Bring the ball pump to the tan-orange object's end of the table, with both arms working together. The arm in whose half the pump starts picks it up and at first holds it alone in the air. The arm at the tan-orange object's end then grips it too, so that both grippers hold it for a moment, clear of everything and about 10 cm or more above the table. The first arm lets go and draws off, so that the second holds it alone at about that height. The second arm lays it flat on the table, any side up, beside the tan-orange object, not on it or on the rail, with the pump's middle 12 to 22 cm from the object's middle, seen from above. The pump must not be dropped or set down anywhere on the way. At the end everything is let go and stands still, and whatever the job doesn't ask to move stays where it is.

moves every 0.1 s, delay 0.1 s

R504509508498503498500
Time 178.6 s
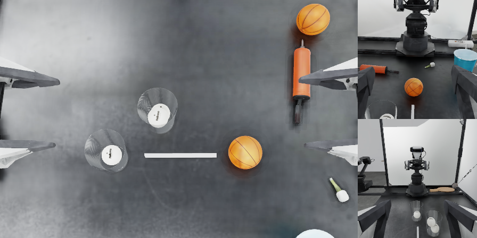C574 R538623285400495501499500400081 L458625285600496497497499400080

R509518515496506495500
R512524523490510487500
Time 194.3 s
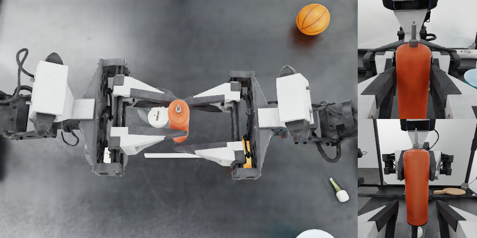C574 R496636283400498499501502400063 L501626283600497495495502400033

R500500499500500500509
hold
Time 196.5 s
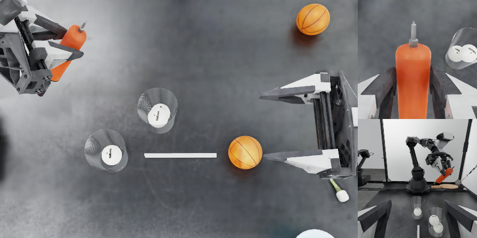C574 R527635283400497499501502400079 L456646322566569529546494411033

R500502500 L454537542482477526490
L456541540480477524490
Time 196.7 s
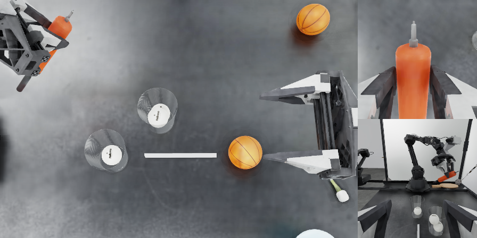C574 R527636283400497499501502400079 L448653330549582530559494419033

L457543538478477523490
L459548536477478521490
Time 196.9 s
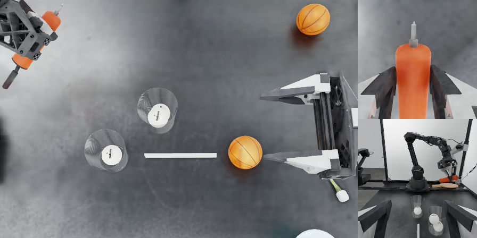C574 R527636283400497499501502400079 L440660337533591525571494429033

L461551535476479520490
L469550529481483514490
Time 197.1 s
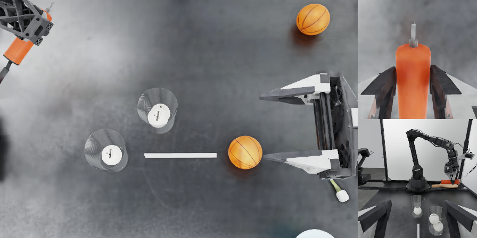C574 R527636283400497499501502400079 L433669343518597514580494440033

L475549524486486510490
L484543517493490505490
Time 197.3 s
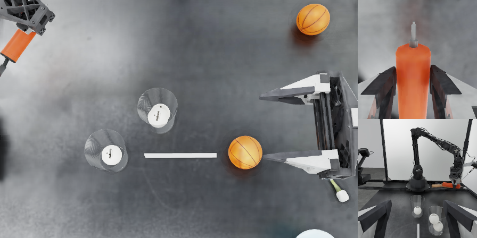C574 R527636283400497499501502400079 L427679348508600504586495450033

L489537515497493502490
L494530509499496500490
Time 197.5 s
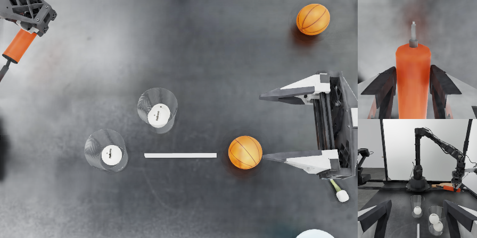C574 R527636283400497499501502400079 L425686351506600501589496455033

L494527503
L496521500
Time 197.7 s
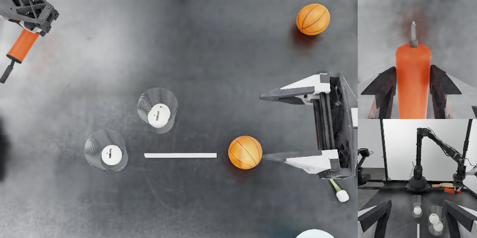C574 R527636283400497499501502400079 L424691353506600501590495457033

L497517499
L498512499
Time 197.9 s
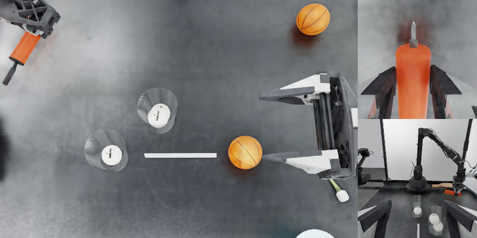C574 R527636283400497499501502400079 L424694354506600501591495458033

L498510498
L498507497
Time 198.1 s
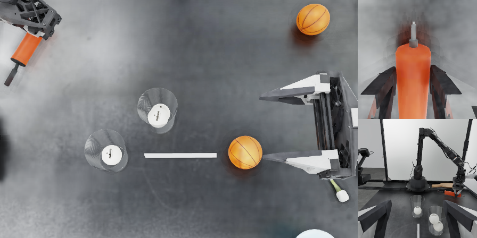C574 R527636283400497499501502400079 L424695354506600502591495458033

L498505497
L498503497
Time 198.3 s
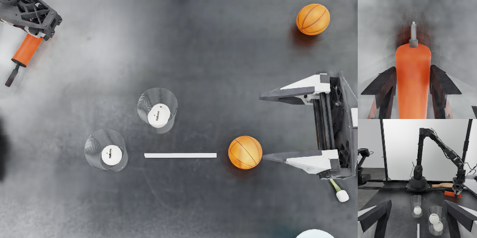C574 R527636283400497499501502400079 L424696354506600502591495458033

L498503497
L498503497
L497503497
L499502498
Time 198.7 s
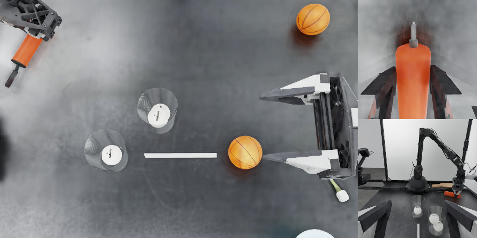C574 R527636283400497499501502400079 L423696354506600501591495458033

hold
hold
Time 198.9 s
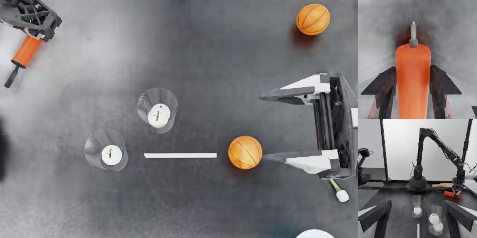C574 R527636283400497499501502400079 L423697354506600501591495458033

hold
hold
L500500500500500500540
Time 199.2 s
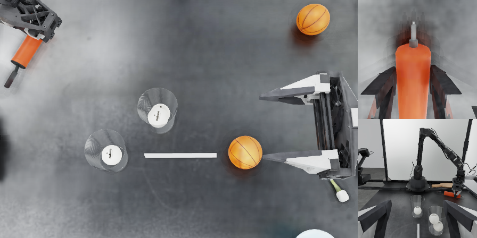C574 R527636283400497499501502400079 L423697353505600500590495458033

L500500500500500500540
L500500500500500500540
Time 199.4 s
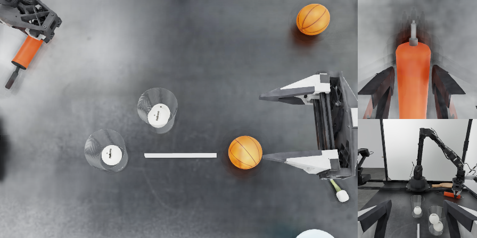C574 R527636283400497499501502400079 L423697353505600500590495458048

L500499500500500500523
L500500500500500500509
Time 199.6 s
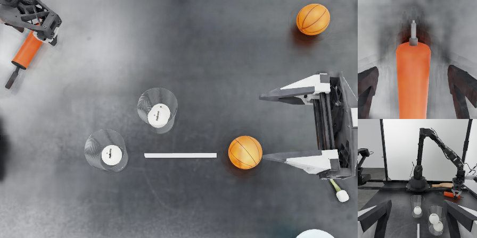C574 R527636283400497499501502400079 L423697353505600500590495458075

hold
hold
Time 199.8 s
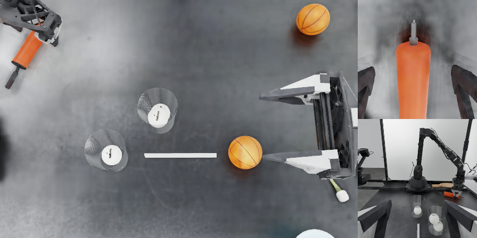C574 R527636283400497499501502400079 L423697353505600500591495458080

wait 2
L500479500
L500457500
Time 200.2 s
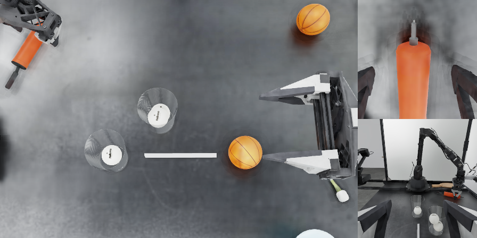C574 R527636283400497499501502400079 L423697353505600500591495458080

L502439504
L503432507503499499500
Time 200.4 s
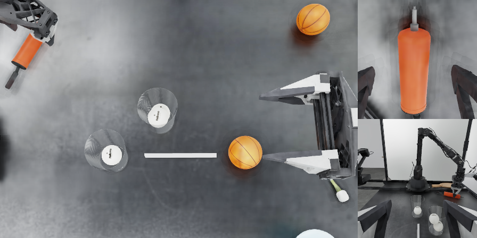C574 R527636283400497499501502400079 L422690352504600498591495458080

L504453506
L503474505
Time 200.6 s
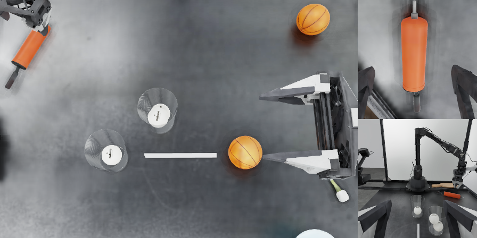C574 R527636283400497499501502400079 L422681352504600498591495458080

L503488504
L503491505
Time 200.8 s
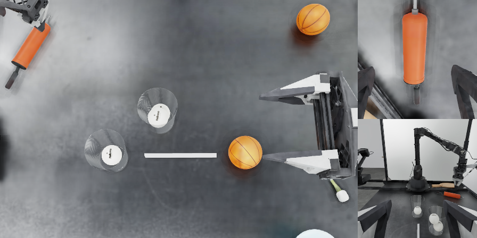C574 R527636283400497499501502400079 L422678352504600498591496458080

L504491505503500499500
L504491506503500499500
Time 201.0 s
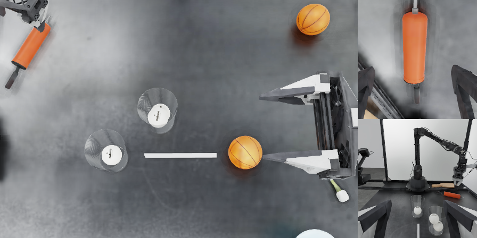C574 R527636283400497499501502400079 L422678352504600498591496458080

L503493504
L502496502
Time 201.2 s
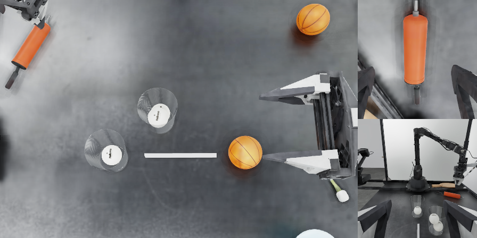C574 R527636283400497499501502400079 L422677353504600499591496458080

L501498501
hold
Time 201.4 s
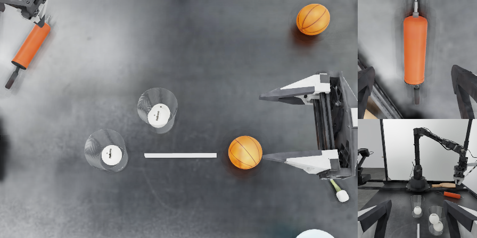C574 R527636283400497499501502400079 L423676353505600500591496458080

hold
hold
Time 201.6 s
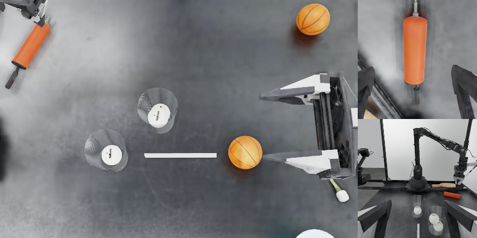C574 R527636283400497499501502400079 L423676353505600500591496458080

hold
hold
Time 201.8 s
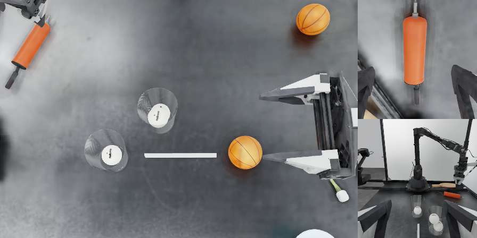C574 R527636283400497499501502400079 L423676353505600500591496458080

hold
hold
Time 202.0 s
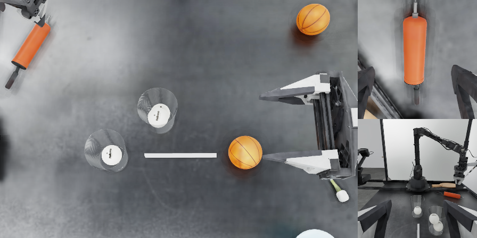C574 R527636283400497499501502400079 L423676353505600500591496458080

hold
hold
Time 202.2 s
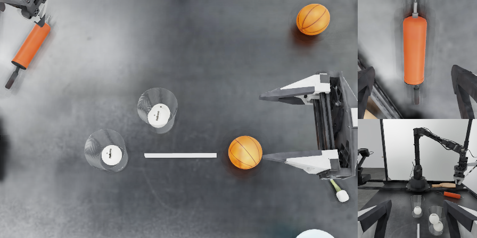C574 R527636283400497499501502400079 L423676353505600500591496458080

hold
hold
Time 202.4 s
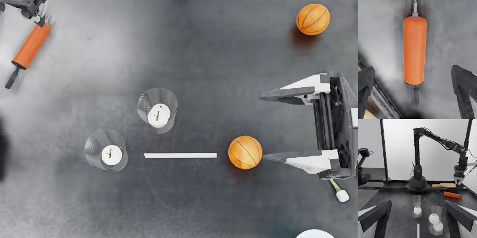C574 R527636283400497499501502400079 L423676353505600500591496458080

hold
hold
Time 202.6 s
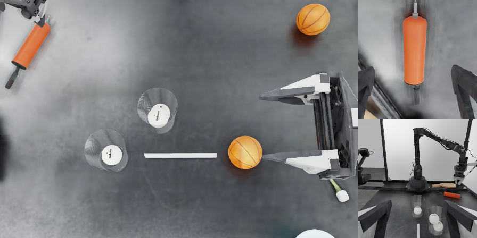C574 R527636283400497499501502400079 L423676353505600500591496458080

done
